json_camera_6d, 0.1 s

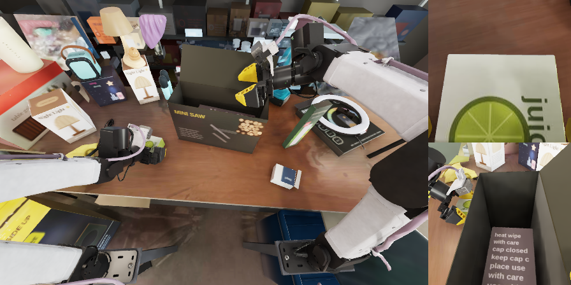R 81 -170 449, -93 7 36, 17 -80 58, 93. L -262 22 613, 17 -19 97, 97 21 -12, 93. Camera 562, 2 -55 -84
{"right": {"position": [0.081, -0.170, 0.449], "rotation": [-0.329, -0.602, -0.728, 0.170, -0.796, 0.581], "gripper": 0.093}, "left": {"position": [-0.262, 0.022, 0.613], "rotation": [0.185, -0.959, -0.216, 0.969, 0.214, -0.124], "gripper": 0.093}}

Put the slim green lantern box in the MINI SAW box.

{"right": {"position": [0.085, -0.182, 0.434], "rotation": [-0.326, -0.589, -0.740, 0.186, -0.807, 0.560], "gripper": 0.094}, "left": {"position": [-0.262, 0.022, 0.613], "rotation": [0.185, -0.959, -0.216, 0.969, 0.215, -0.124], "gripper": 0.094}}
